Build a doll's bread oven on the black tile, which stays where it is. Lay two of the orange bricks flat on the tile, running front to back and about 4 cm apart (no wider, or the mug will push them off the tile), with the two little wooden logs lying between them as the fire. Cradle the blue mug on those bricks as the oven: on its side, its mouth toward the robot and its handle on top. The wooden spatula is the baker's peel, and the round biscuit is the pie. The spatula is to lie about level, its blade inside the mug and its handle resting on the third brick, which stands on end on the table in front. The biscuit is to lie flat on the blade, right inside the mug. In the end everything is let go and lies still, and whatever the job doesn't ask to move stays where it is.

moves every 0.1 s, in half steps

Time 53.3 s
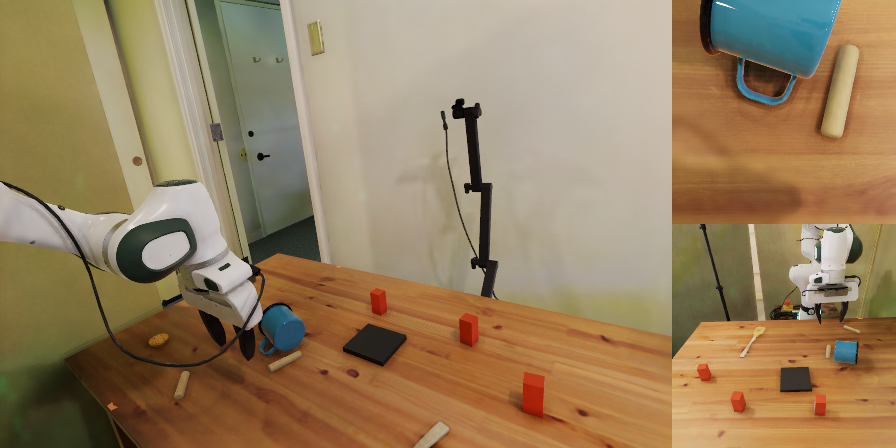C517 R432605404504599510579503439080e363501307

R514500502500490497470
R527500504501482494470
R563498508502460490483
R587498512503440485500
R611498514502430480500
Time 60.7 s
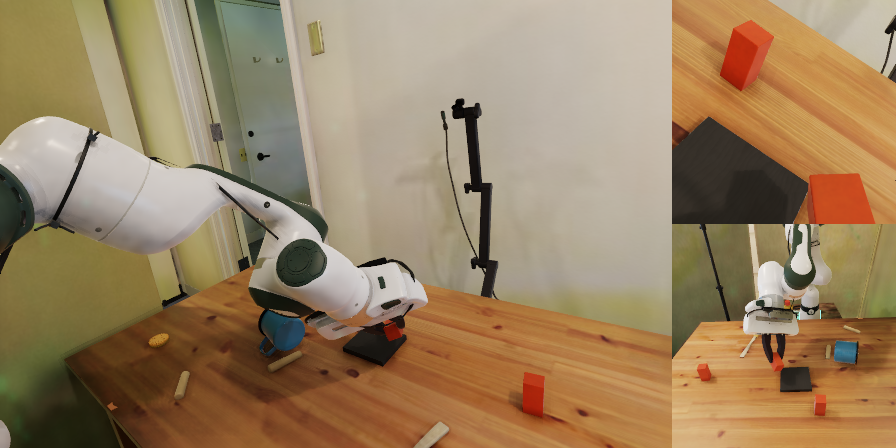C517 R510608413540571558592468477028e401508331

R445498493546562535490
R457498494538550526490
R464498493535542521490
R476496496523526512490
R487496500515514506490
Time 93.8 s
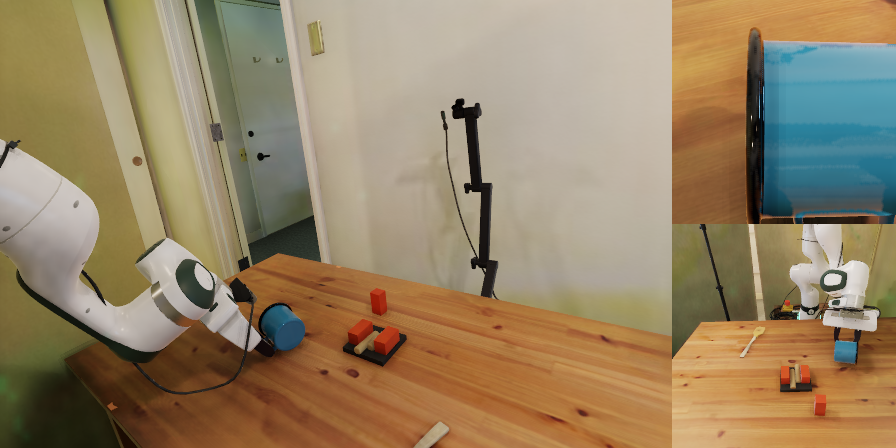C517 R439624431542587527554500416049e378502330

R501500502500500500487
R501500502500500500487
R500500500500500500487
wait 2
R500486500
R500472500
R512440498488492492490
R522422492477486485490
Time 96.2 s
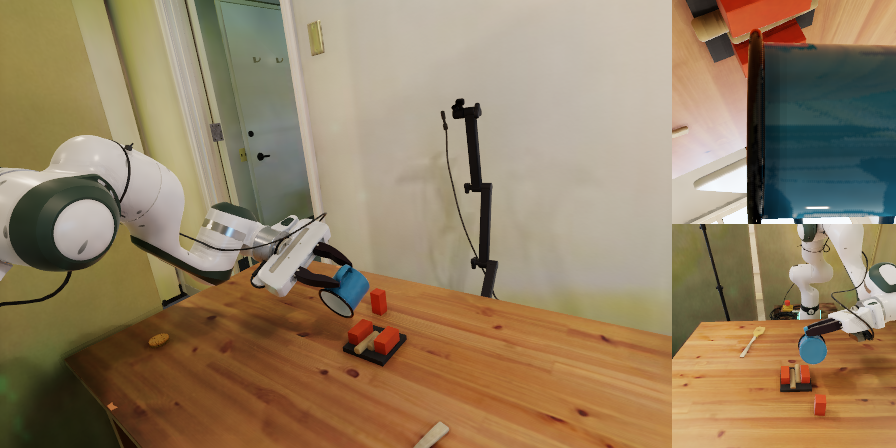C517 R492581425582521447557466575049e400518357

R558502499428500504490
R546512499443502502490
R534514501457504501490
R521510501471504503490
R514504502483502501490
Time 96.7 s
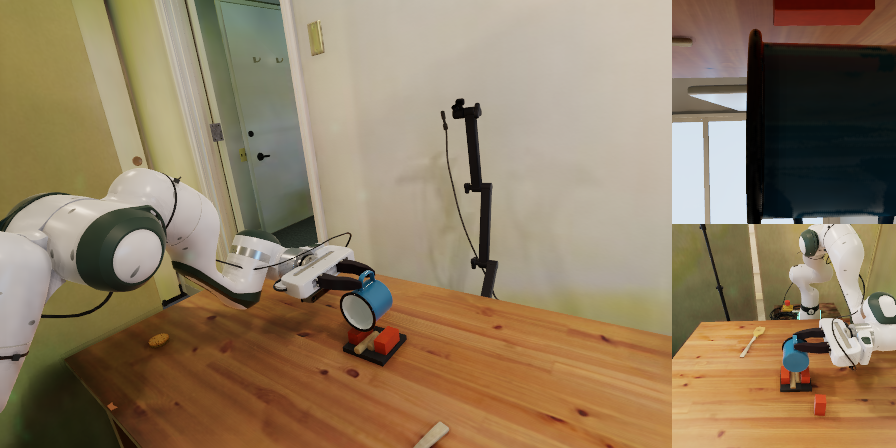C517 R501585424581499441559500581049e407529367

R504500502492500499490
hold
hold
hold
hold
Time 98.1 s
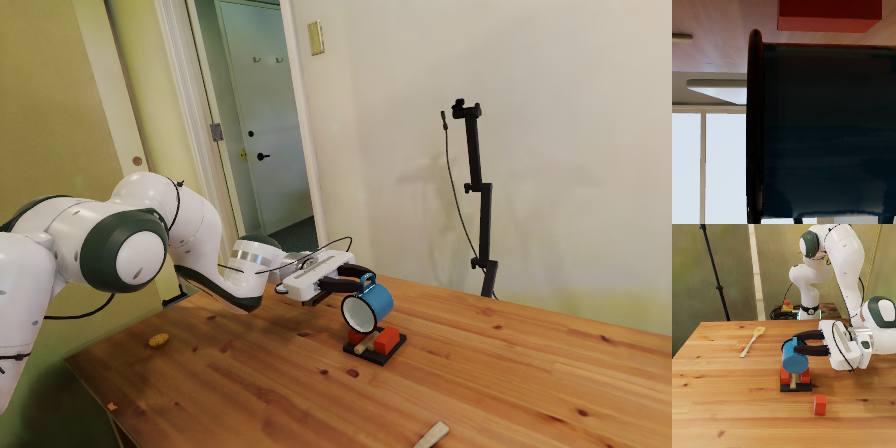C517 R502588424581498442558503581049e407531368

R501542502499496498490
R503530500
R501520502
R500506500
R500504500
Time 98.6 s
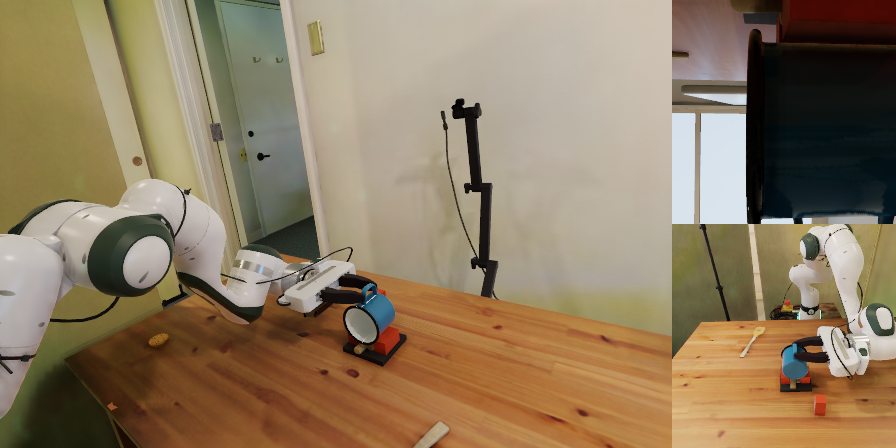C517 R502593424582496443557503582049e408533369

R500504500
R500504500
R500504500
R500504500
R500504500
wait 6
R500502500500500500517
R500502500500500500517
R501500502502500499512
R501496502
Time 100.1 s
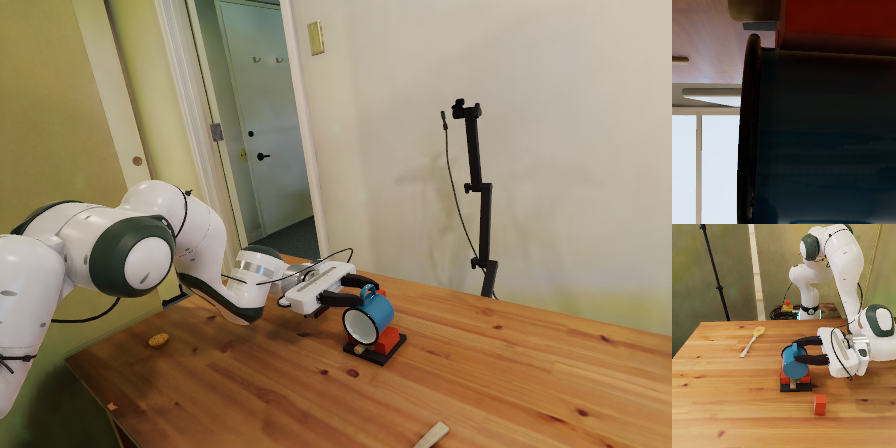C517 R502594424582497443557503582063e408533370

hold
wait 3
R494484505
R488472507
R481454518514498502500
R476450524529498505500
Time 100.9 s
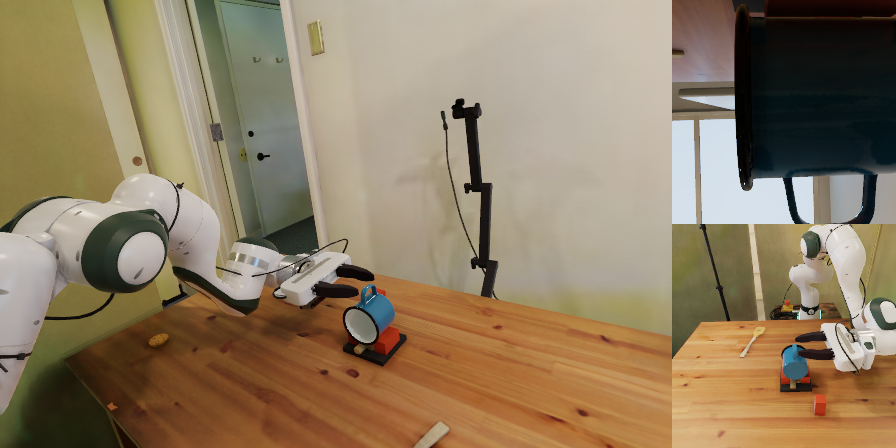C517 R499587427583501444556497583063e406530368

R486470527549500507487
R496494524560502508487
R506516521566506509492
R505516522567510510500
R502516524570514513500
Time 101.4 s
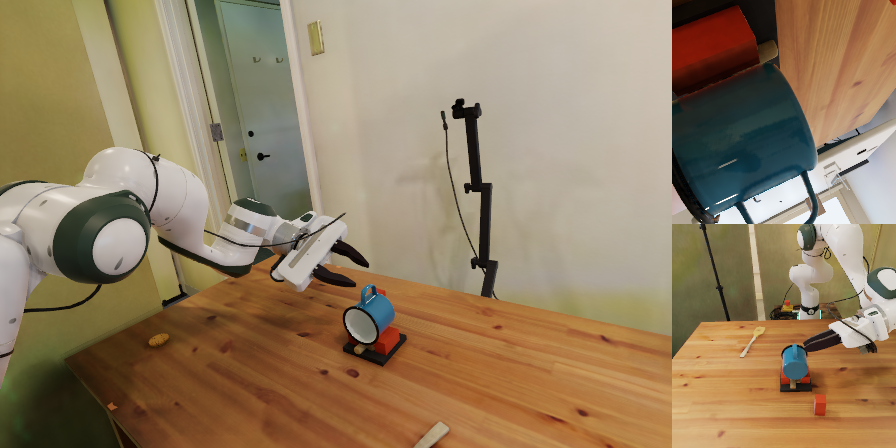C517 R498587434578538451562456565052e405524361

R503518526570518513500
R505520522570522513500
R502520524568526515500
R500518526565528520500
R501516527563530521500
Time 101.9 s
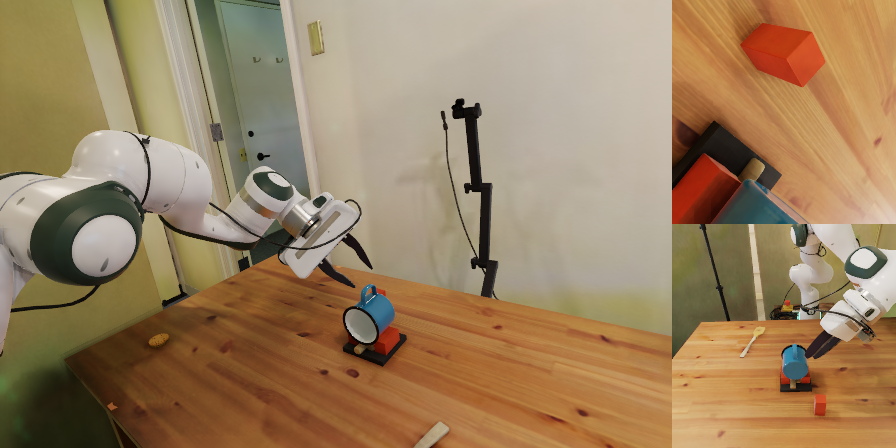C517 R499592441561574470579440513052e408521355

R503516526562536522500
R500518526558538525500
R500516528555538530500
R503516529553540531500
R503518526548540531500
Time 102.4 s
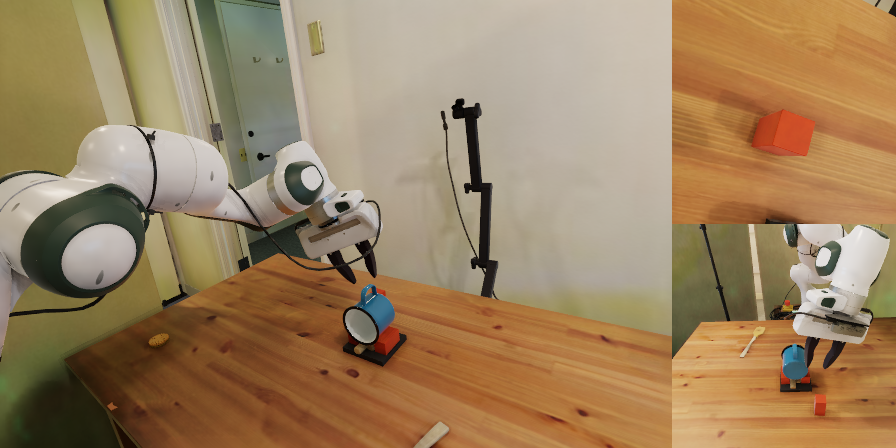C517 R500597447533594497584469456052e414521350

R501516527542538530500
R497510525533530528500
R501506520524524524500
R500504513515516516500
R498502510510510510500
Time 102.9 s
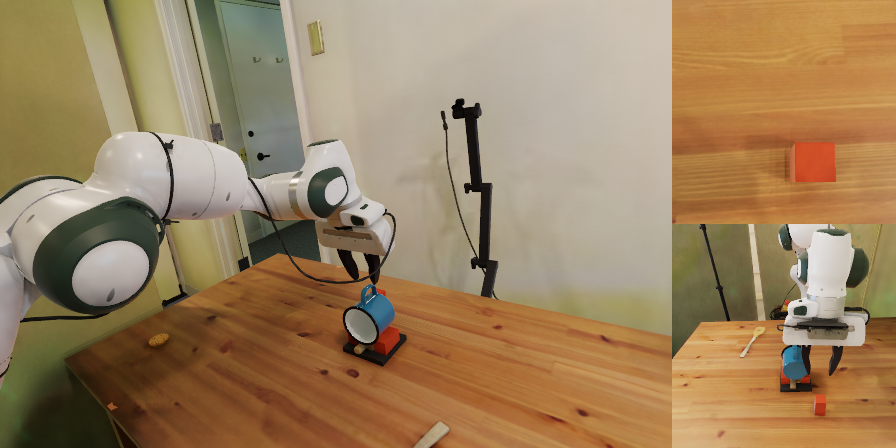C517 R501599451515598514574498433052e418524348

R498498507505504503500
hold
hold
hold
R508512509
R517524517
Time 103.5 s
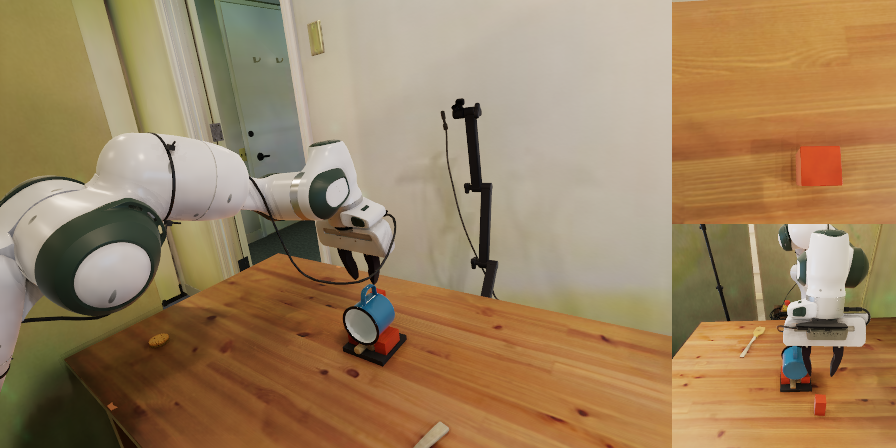C517 R501600452514598515573500432052e420525348

R533550535
R542566546
R532572536
R518566519
R507540502
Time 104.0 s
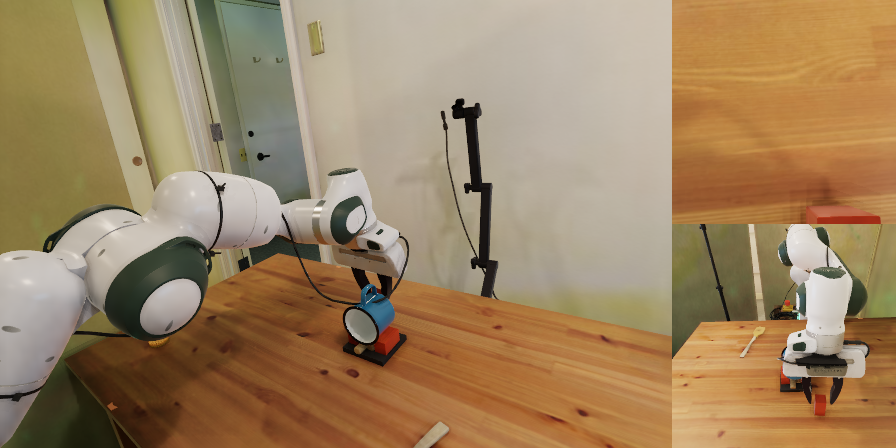C517 R507617460514598516574501432052e426537356

R503526500
R501512502500502500463
R501504502500502500463
R503498500499500498477
R501498502499500498486
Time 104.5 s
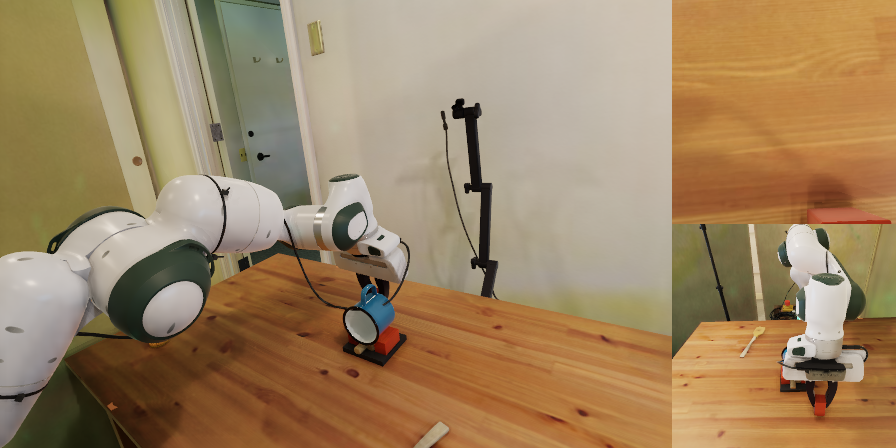C517 R508619460514598515573500432029e427538356

R501500502500500500486
R500500500500500500486
hold
hold
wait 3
R500484500
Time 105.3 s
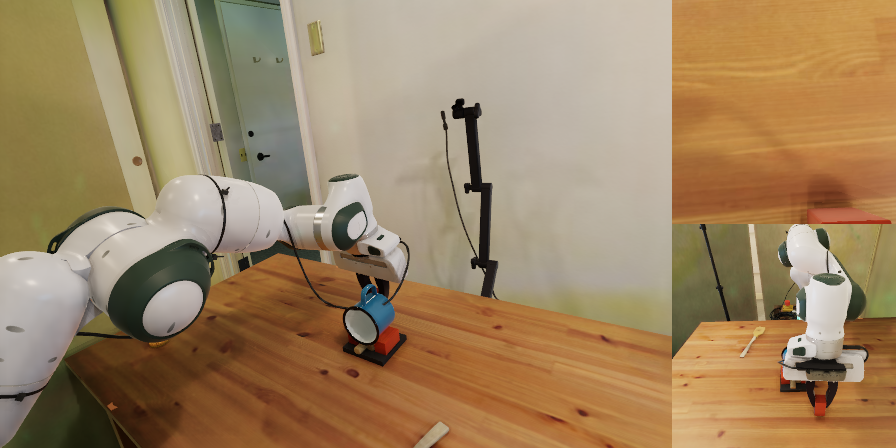C517 R508619460514598515573500432029e426537356

R500470500
R499438498
R497418500
R497406497
R496408495
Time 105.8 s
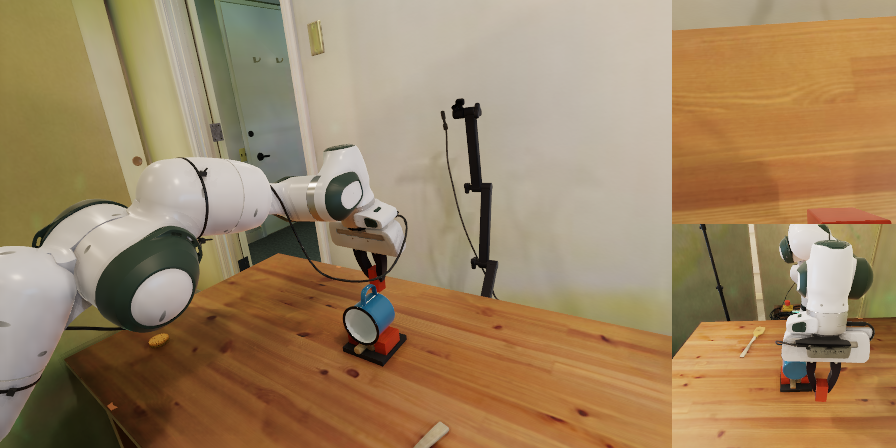C517 R508601459515598515573500432029e423533355

R489410483
R482408471
R464416442
R455428421498496501490
R440454397
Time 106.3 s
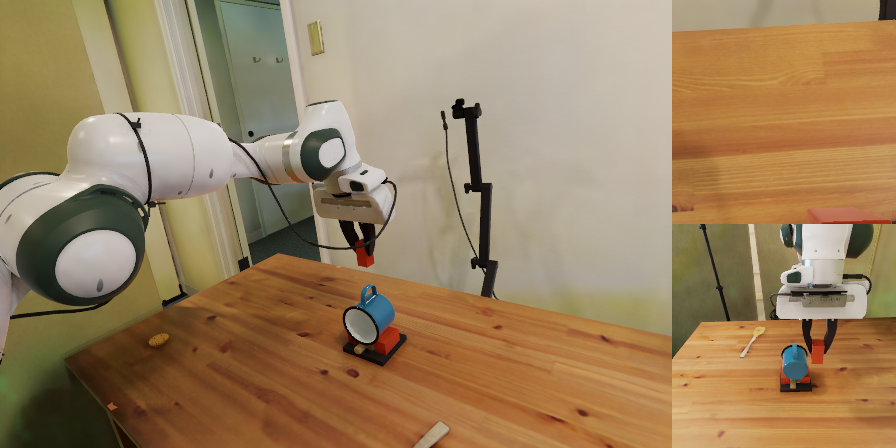C517 R500579446514598515574500433029e413520346

R435470390503496500490
R430502384
R432520383502496499490
R435548390
R439564398502496499490
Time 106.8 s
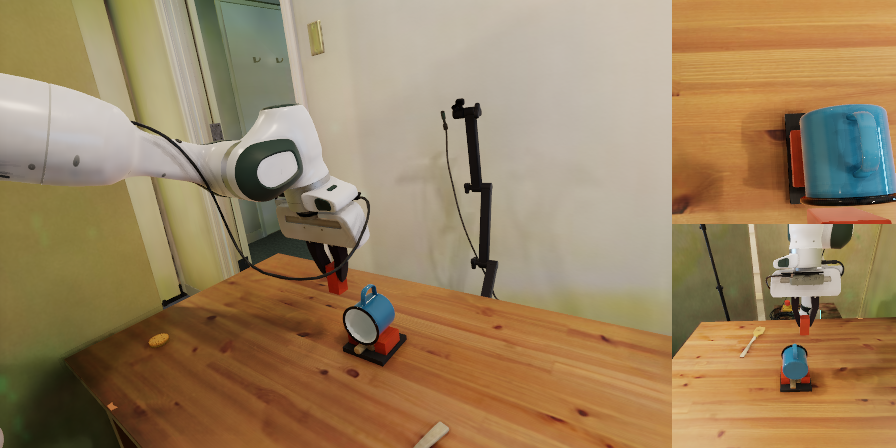C517 R484582417513598515576500435029e386503329

R445582406
R450588412
R453584420502498499490
R455580425
R464562442502496499490
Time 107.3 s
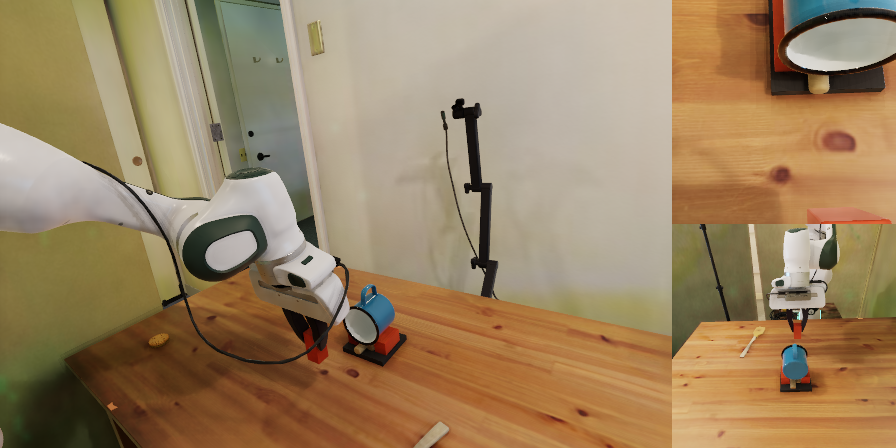C517 R471604395513598516578500437029e371501324

R472552453
R482530471
R488518479
R495504494
hold
